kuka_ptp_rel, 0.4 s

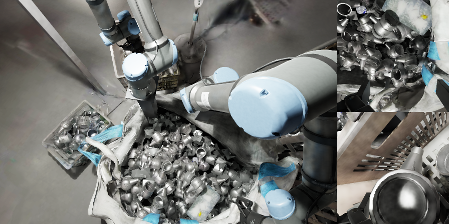R joints -227 -128 -137 -34 90 -118, -280 -273 532, 35 34 -87, -26 -86 -44, 81. L joints -54 -115 -107 -64 69 -53, 542 309 728, 1 -43 -90, 100 1 0, 88. Camera 368 6 1542, -28 -5 -96, -16 99 0

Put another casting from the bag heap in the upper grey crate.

R: PTP_REL {A1 0.10, A2 -17.34, A3 5.56, A4 11.77, A5 0.02, A6 0.05}
R: GRIP(40.3)
L: GRIP(87.4)
